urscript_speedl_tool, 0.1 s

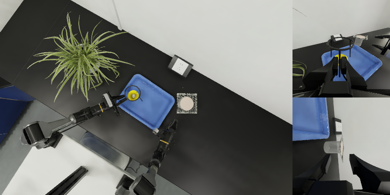R 170 1015 -29, 42 13 90, 6 -99 12, 43. L -134 980 110, 86 28 43, 45 -1 -89, 5. Camera 1126, 0 99 12, 100 0 0

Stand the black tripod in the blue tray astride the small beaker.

speedl(in_tool([0.000, 0.000, 0.000, 0.00, 0.00, 0.00]), a=5) # right
rq_move(142) # right
speedl(in_tool([-0.076, -0.003, 0.021, 0.00, 0.00, 0.00]), a=5) # left
rq_move(254) # left
